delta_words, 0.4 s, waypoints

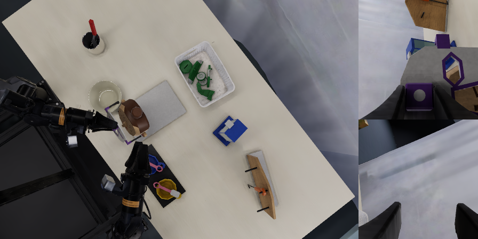R -103 803 -41, 14 -5 99, 37 -93 -10, 44. L -204 912 20, 95 24 -21, -28 95 -17, 22. Camera 1175, 0 100 4, 100 0 0

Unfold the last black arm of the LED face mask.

R right 0 tipaway 0 open 1 L right 14 down 15 away 12 tipaway 0 close 22
